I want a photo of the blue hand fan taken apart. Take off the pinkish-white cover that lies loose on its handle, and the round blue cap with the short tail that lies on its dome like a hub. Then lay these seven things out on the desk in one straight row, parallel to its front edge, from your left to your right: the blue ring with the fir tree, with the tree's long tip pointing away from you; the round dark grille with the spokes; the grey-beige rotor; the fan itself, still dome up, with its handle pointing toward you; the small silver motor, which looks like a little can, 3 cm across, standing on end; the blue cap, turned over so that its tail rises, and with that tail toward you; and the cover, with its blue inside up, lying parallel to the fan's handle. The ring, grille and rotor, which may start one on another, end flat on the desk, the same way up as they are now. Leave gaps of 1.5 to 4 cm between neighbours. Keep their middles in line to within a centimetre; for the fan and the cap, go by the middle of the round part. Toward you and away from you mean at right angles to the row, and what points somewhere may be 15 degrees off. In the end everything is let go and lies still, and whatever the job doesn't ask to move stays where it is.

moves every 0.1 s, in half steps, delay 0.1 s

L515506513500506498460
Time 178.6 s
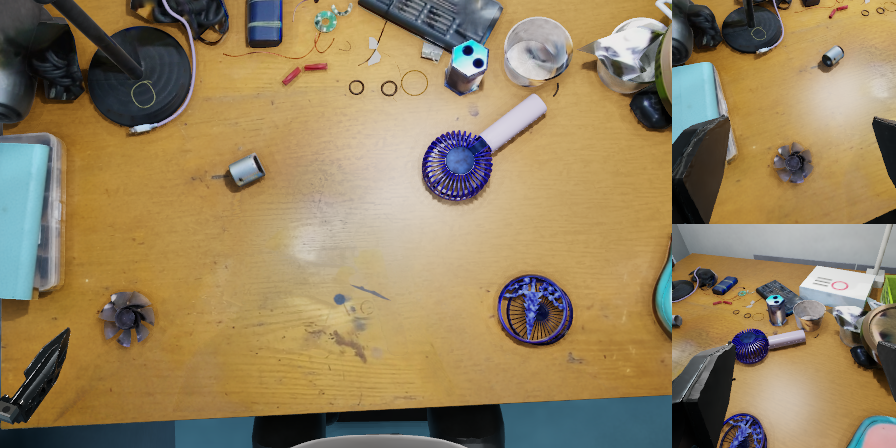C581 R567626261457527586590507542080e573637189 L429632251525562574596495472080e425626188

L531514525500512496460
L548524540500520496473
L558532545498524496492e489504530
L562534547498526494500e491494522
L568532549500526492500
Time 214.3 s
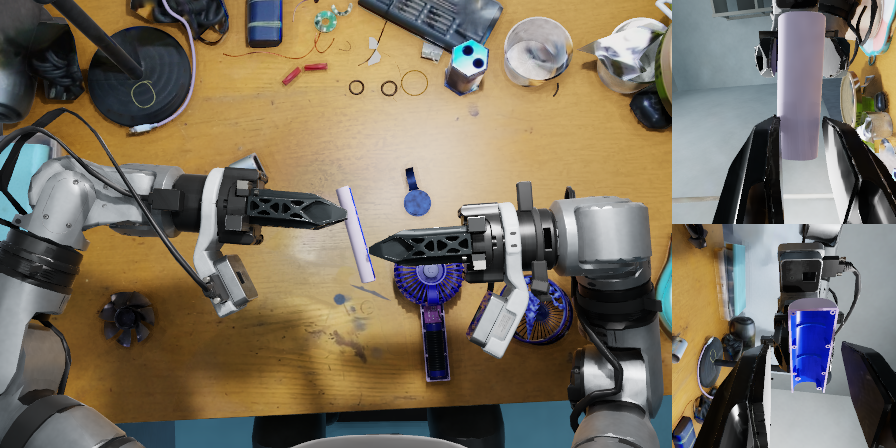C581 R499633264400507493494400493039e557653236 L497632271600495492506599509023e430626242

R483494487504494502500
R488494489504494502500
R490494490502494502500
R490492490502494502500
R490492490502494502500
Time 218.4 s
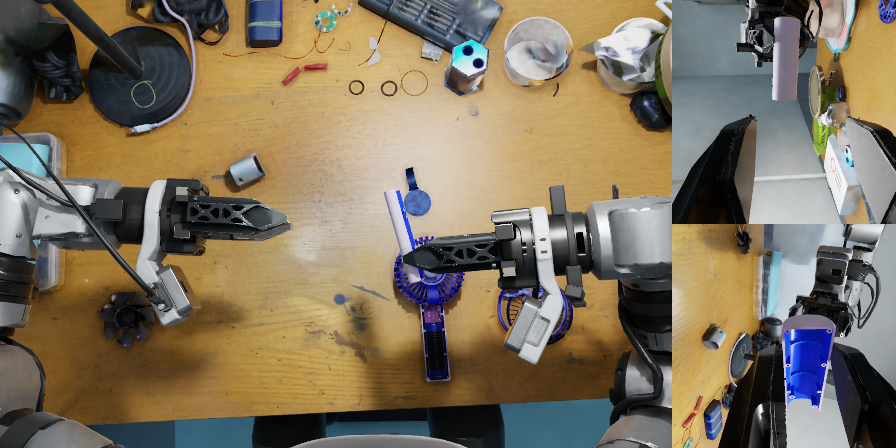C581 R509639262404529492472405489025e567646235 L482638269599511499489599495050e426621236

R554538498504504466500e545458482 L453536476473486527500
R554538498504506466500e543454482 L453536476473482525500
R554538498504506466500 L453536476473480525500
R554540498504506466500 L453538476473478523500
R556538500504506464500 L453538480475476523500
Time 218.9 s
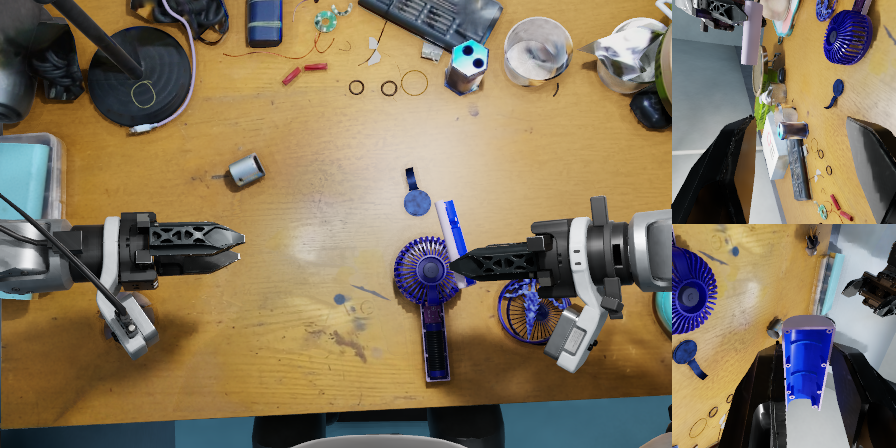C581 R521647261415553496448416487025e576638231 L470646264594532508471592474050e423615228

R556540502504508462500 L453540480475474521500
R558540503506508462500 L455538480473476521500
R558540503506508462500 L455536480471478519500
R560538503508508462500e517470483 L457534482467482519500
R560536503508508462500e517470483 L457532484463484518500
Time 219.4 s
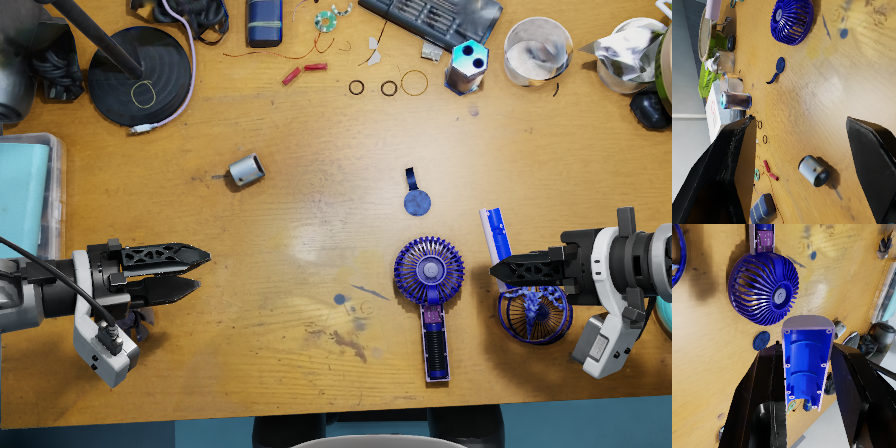C581 R533656261433574501426433488025e579633228 L460654260585551514461578451050e421612221

R560536503508506462500 L459530484461484516500
R558536503508506462500 L459530482461482516500
R562536503510506460500 L459530482463482518500
R564536503510508460500 L457532484463480520500
R564534505510508460500 L455532482463480520500
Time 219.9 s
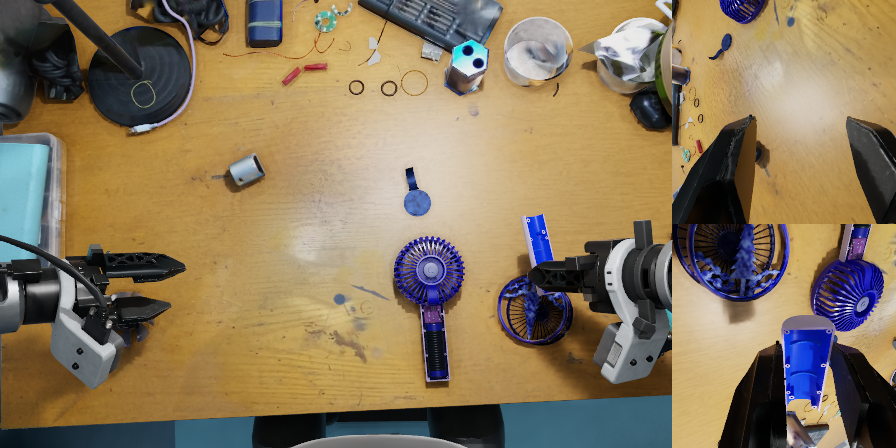C581 R545665260456589506411457489025e581630224 L452661256575566507457556429050e421611221

R562534505510508460500e507488480 L455532482463480520500
R562534503510508460500e507488480 L455532482463478520500
R566534503510508460500 L455532482465478522500
R562532505512508462500 L455532480465478522500
R558530505510508464500 L461530480469480521500
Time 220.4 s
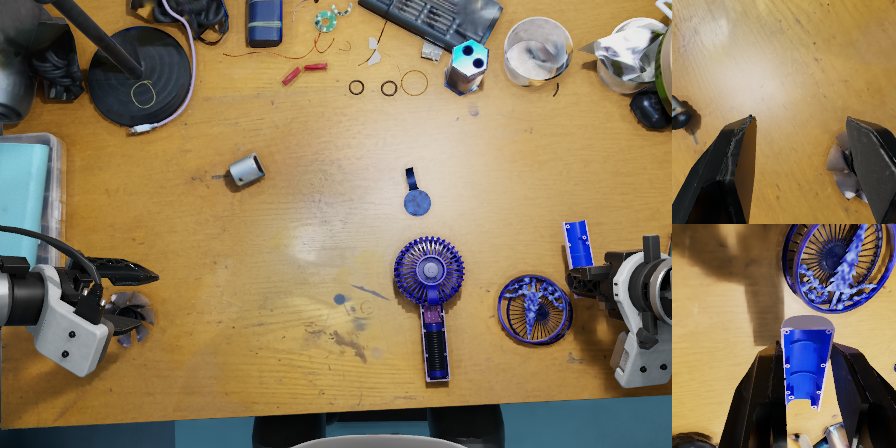C581 R557673260481597512402482491025e582629221 L442667253562578498461528412050e421611220

R546520504507506472500e503496488 L471522485477484515500
R536520506505506480500e502496490 L475520487481486515500
R528522503505504484500 L477518487481486513500
R522526501503504488500 L477518485481488513500
R520522499502502490500 L479516485483490511500
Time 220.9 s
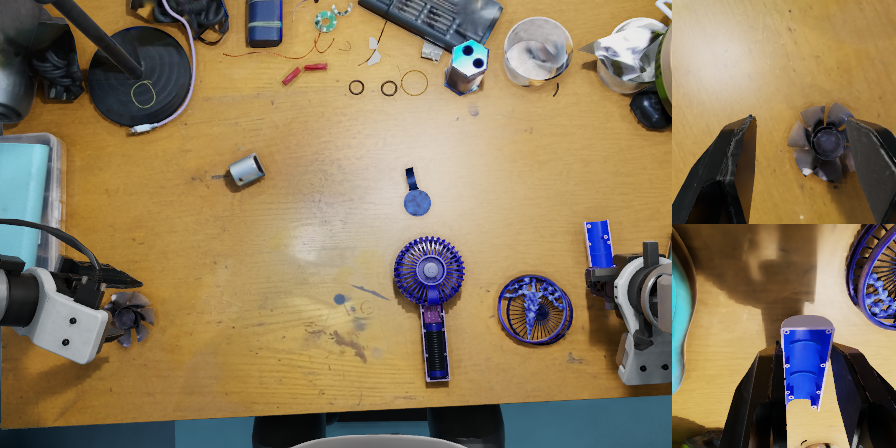C581 R562679261495599516400496493025e582631219 L437671251554584492468512406050e421611219

R520516499502502492500 L483514487488492509500
R518514501502504494500e502494494 L485512487490494508500
R516512501500504494500e506486494 L485512487490494508500
R514512501500504494500 L485512487490494510500
R510514500 L484512489490494510500
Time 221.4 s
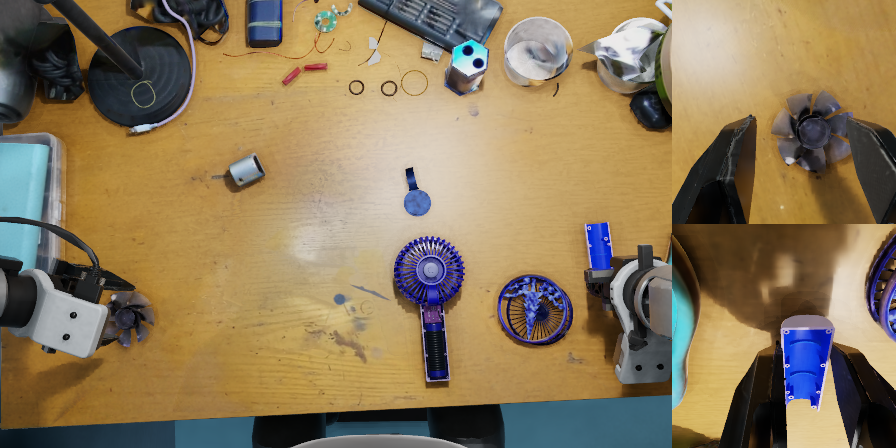C581 R563682261497599516400498493025e581633218 L435672250551586490472505404050e421611219

R510510500 L488510489492496508500
R512506501 L490508490494498504500
R512502501e504488496 L492506492
R510500500e506486496 L494504492
R512500501 L494504492
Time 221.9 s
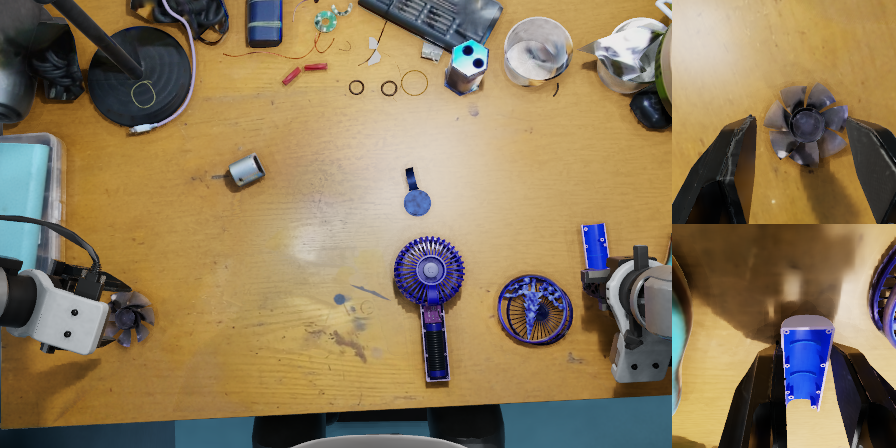C581 R563683261497599517400498493025e581633218 L434673250549586488473503404050e421611219

R510500498 L494504492
R508500500 L496504494
R506498500 L496502496
R504498500
hold
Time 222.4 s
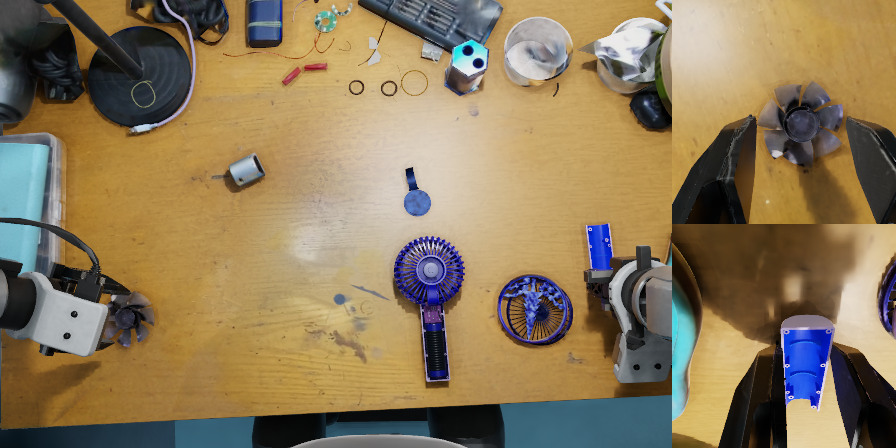C581 R564684260498599516400499494025e582632218 L434673249549586488473501404050e421611219

hold
hold
hold
R500500500500500500514 L500500500500500500526
R500500500500500500514 L500500500500500500526
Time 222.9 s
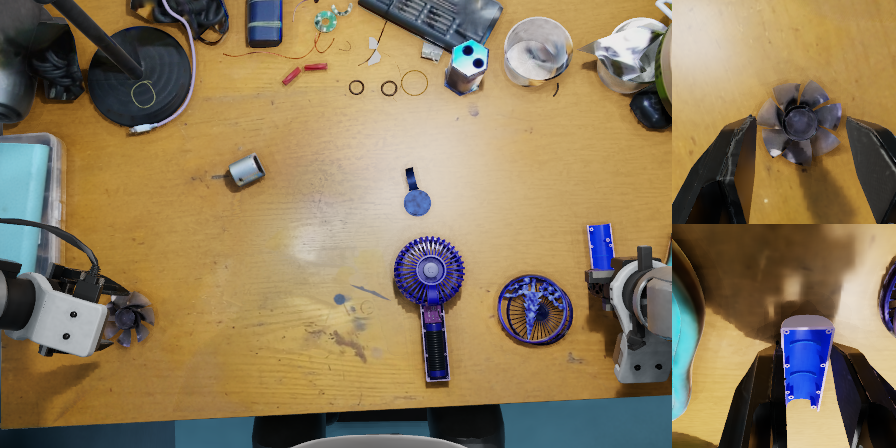C581 R564683261498599517400499494029e582631218 L434674249549586488474501404062e421611219

R500486500500500500509 L500506500500500500514
R500474500 L500514500
R496458500e514444503 L500524500
R494452500e512440503 L498528500
R492456498 L498528500
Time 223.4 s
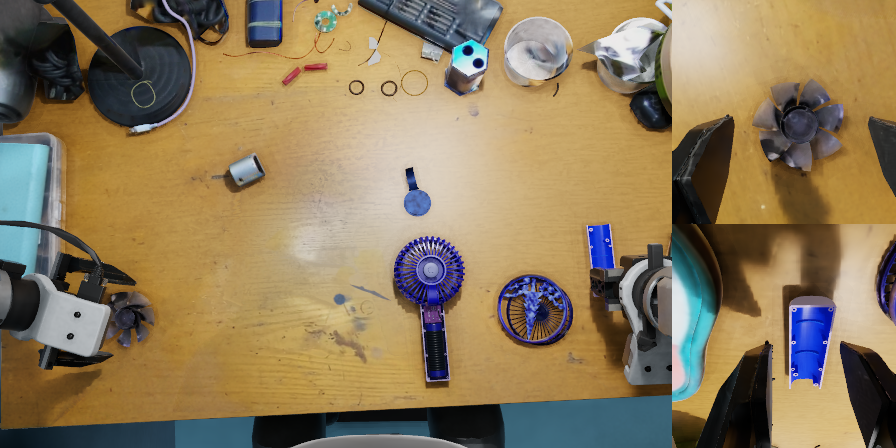C581 R566677261501598517400502494037e583625218 L434677249549586487474501404075e421612221

R486466497500500506500 L498522500
R492472502 L498516500
R494476502 L498514500
R496480500 L498512500
R496482500 L498510498
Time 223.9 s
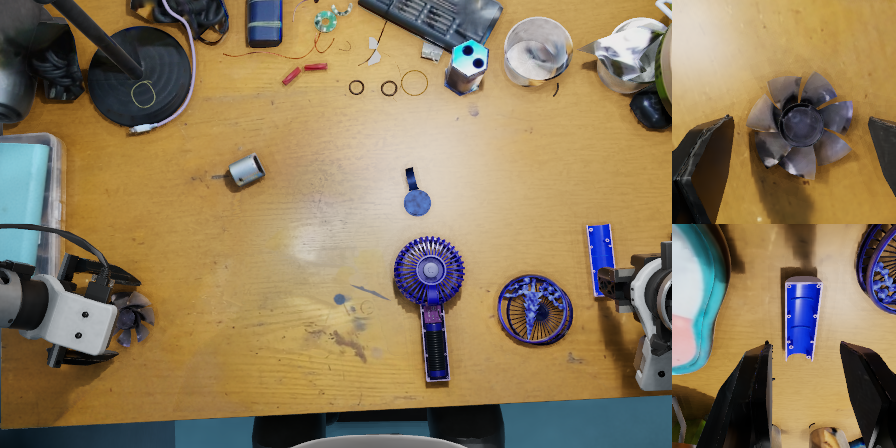C581 R565671260499599517400500493037e584618218 L433680249549586487474501404075e421614223

R496484500 L498508498
R498484502 L500508498
R498486502 L500508500
R500486502 L500510500
R500490500 L498508498
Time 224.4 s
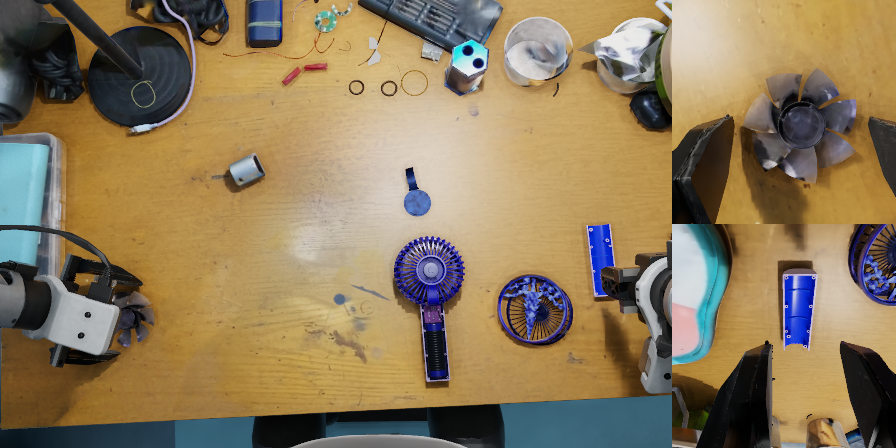C581 R564667261499598517400500493037e584615218 L433682249549586488474501404075e421615223

R500494500 L498504498
hold
hold
hold
R502500500498502502540 L500502498500500502494
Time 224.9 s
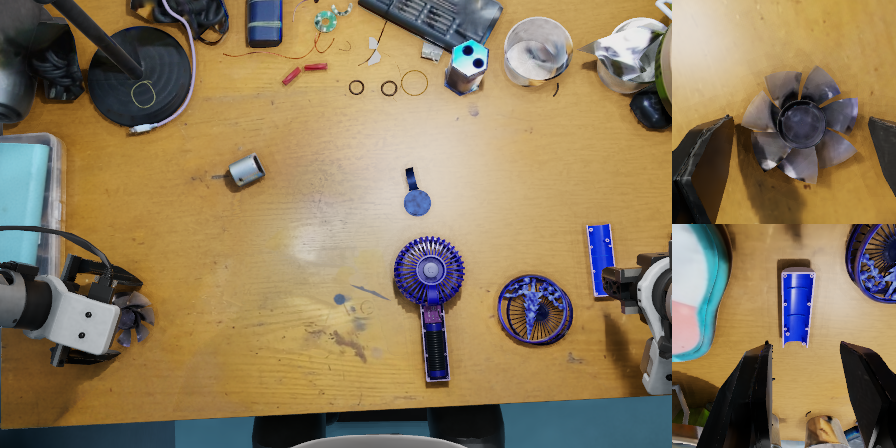C581 R564667260499598517400500493037e584614218 L433682249549586488474501404075e421615224

R502500500500502502540 L500502498500500502494
R500500500500500500528 L502500500500500502488
R498500500500500500509 L502500500500500500488
L500500500500500500488
L500500500500500500488
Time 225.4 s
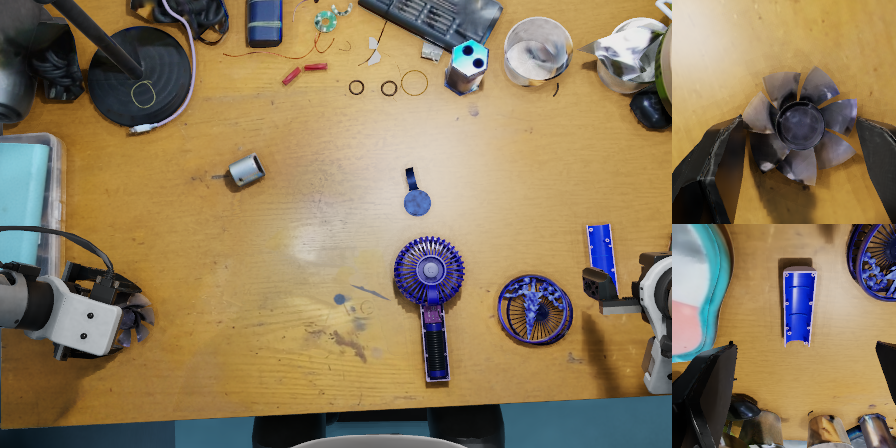C581 R564667260498599517400499494078e584614218 L433682248548587487473501404057e421615223

L500500500500500500488
L500500500500500500488
L500500500500500500488
L500500500500500500488
L500500500500500500494
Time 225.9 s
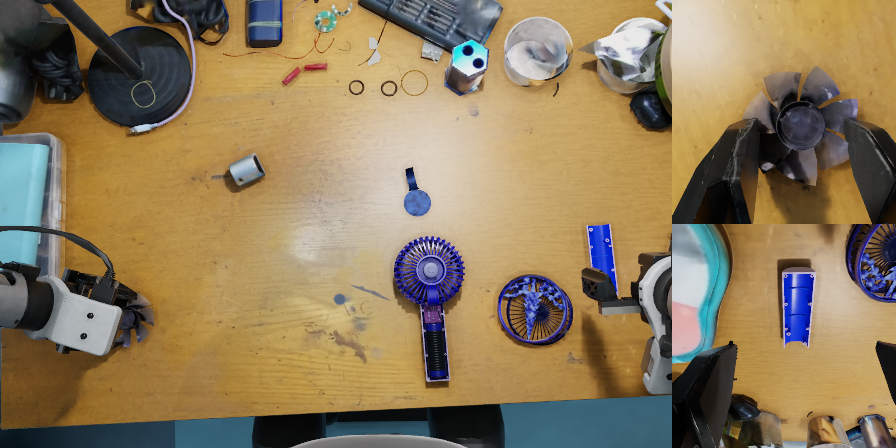C581 R564667260498599517400500494078e584615218 L433682248548587487473501404046e421615223

L500500500500500500494
R498508498500492502500 L500492500500500500494
R494516494502484502500 L500482500500500500504
R490534490504472502500 L508466502
R489542485506462500500 L518456507
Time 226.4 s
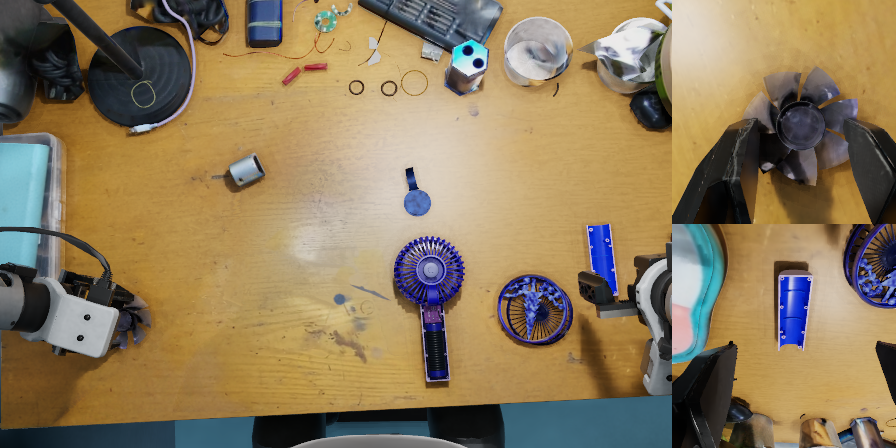C581 R563670259495598517401497486078e584619218 L433680248547587487473500404046e421613222

R489546485510456498500 L546464512500494498500
R491546484510454496500 L569478515500492498500
R493534486505460488500e498508496 L585492516498492498500
R500520492499466478500 L587500518500492500500
R492512492495478484500 L567500515
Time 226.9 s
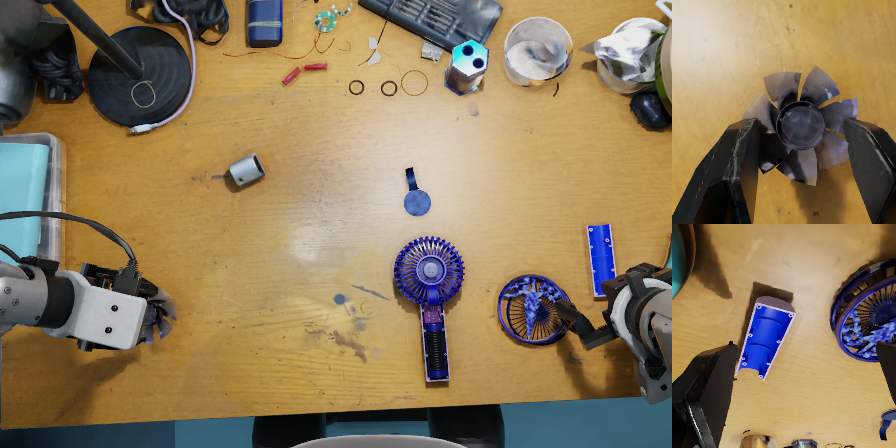C581 R560677257493598520410502456078e583627218 L446676251549587489480499402046e421610218

R484508489489480483500 L565498515502494502500
R483506485483480479500 L573498517502492500500
R483506483483484483500e496450548 L565496515
R483512471477486485500e490468548 L569496515502494498500
R485512471475484481500 L575494519502492498500
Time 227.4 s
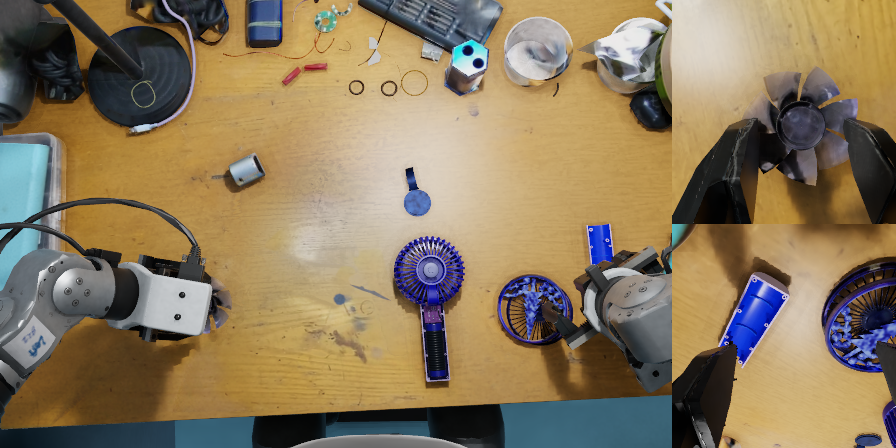C581 R557676258504599514419512442078e582620228 L459676253548587493485500401046e422610221

R483512473477486485500 L567494515502494498500
R487514467473486481500 L565494513500492500500
R487510471473482479500 L573496515502492500500
R487506479477484483500 L565494513e508520540
R491508474473484481500 L564494511502492498500e512524543
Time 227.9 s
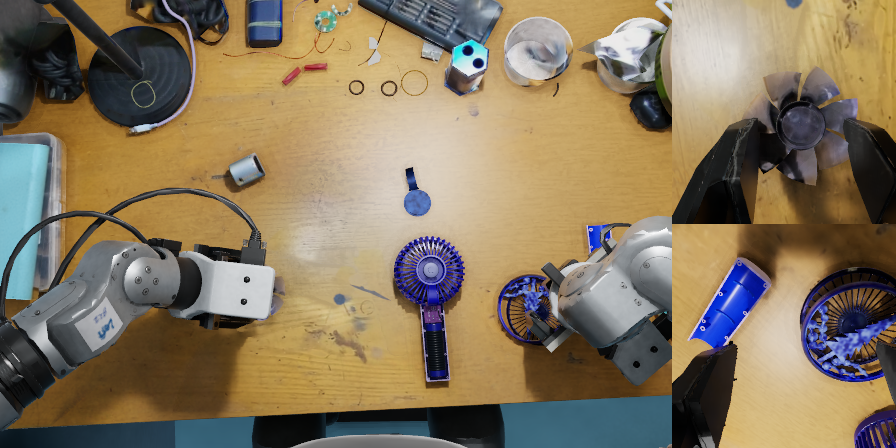C581 R552676256516599503430514430078e577617240 L474677256548587494491499400046e424612229

R489504479473482479500 L573492519504492498500
R489502481477484483500e464482550 L567488519504494498500
R493504480477486483500e462480544 L557492515502492500500
R493504482477486485500 L553494514502492498500
R491504484477486485500 L554494512
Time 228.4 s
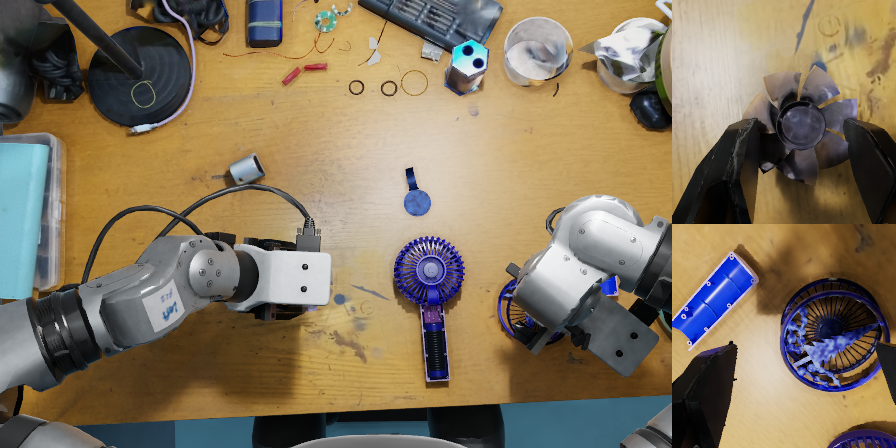C581 R549676254529595492441511420078e570615250 L487677258549587497496499400046e428617239

R495502488482490489500 L538494512504496498500
R492500492484488489500 L527500513504496500500
R490500494484488489500e459484530 L522506511
R490498496484488489500e457482530 L520508509e512522511
R498500496487490487500 L516508509e508522506
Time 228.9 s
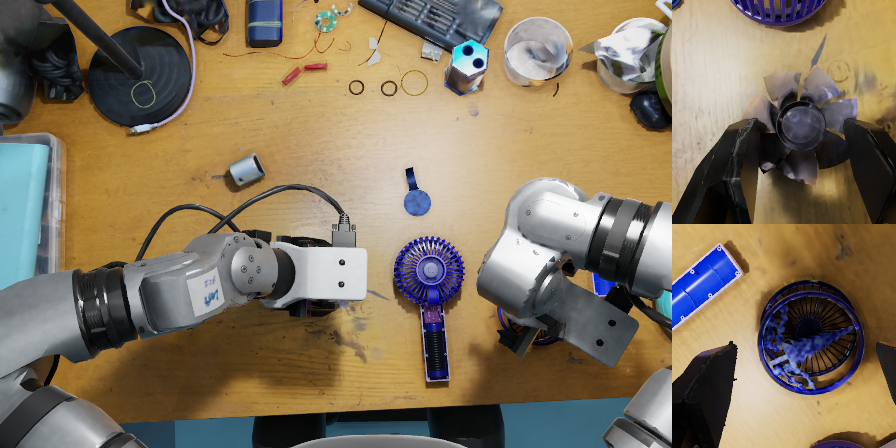C581 R547675252537591484449506414078e562614256 L493679259549587497500497400046e432620245

R500502494488492489500 L516504511506500498500
R498500496492494494500 L511496515508500498500
R496498498492494496500 L510498510508502496500
R494498498492492496500 L508500508506502496500
R494496500490492494500 L510504506506502496500
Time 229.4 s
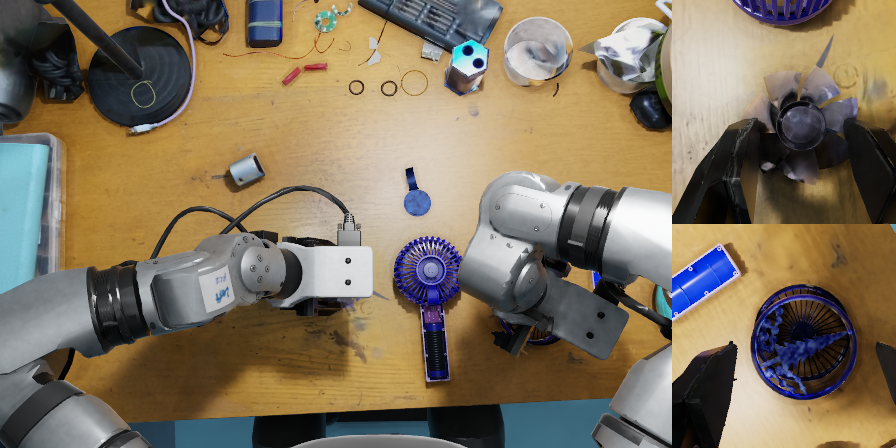C581 R546676251542588480453502412078e557613259 L494681260549587498501498400046e433623246

R494496498492492494500 L508504506506502498500
R496498500494496496500 L508500504504504498500
L506496504
L506496502
L504496502
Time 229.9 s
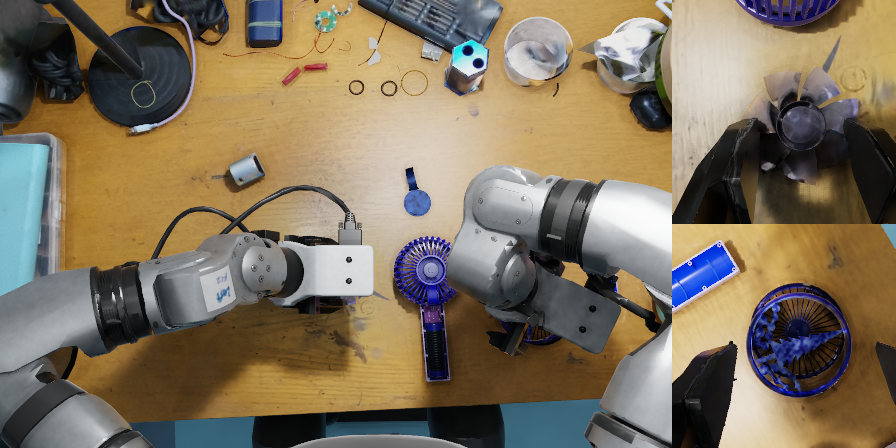C581 R546675251545587478454500411078e555613260 L494682260550587499501498400046e433624246

L504496502
L504496502
L504496502
L504496500
L502496500
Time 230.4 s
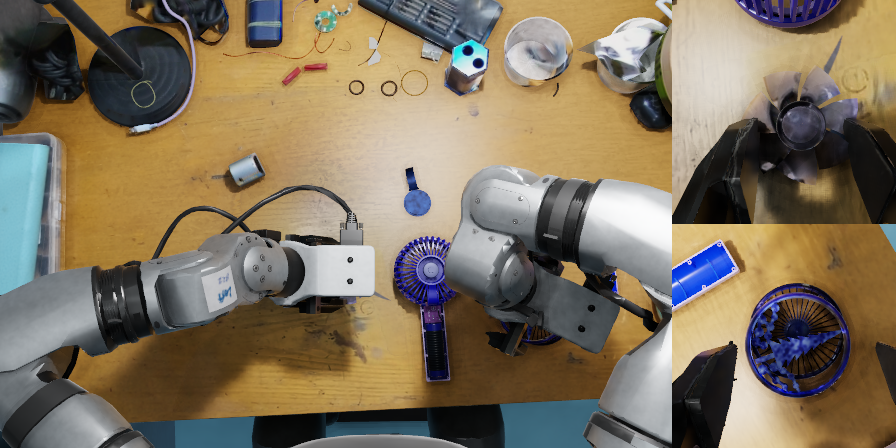C581 R545675251545586477455500411078e554613260 L494682260549587500500499400046e433624246

L502496500
L502496502
L502498502
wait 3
L500498500500500500524
L500498500500500500524
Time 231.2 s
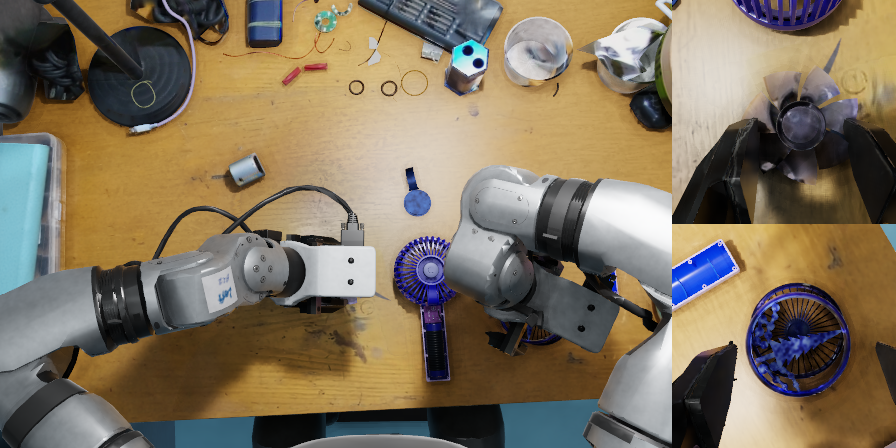C581 R545675251545586477455500410078e554613260 L495682260550587500500500400054e433623246

R502506500 L500486500500500500515
R502510500 L500476500
R502520502 L500460498
R500524504 L500454494
R502524504 L498456494
